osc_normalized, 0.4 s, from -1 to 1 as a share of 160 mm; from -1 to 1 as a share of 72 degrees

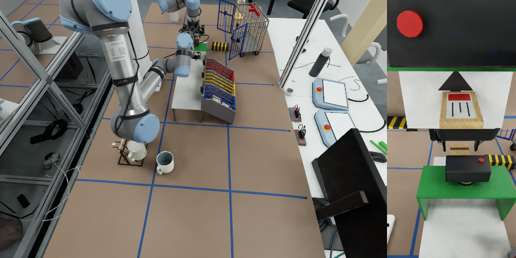R 337 -80 247, 1 64 -77, 100 -1 0, 81. L 348 215 216, 0 36 -93, -100 0 0, 80. Camera 436 -1135 1007, -4 57 -82, 100 7 0

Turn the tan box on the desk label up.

[0.000, 0.000, 0.000, 0.000, 0.000, 0.000, -0.86, -0.003, 0.017, -0.032, -0.001, -0.001, 0.000, 0.09]
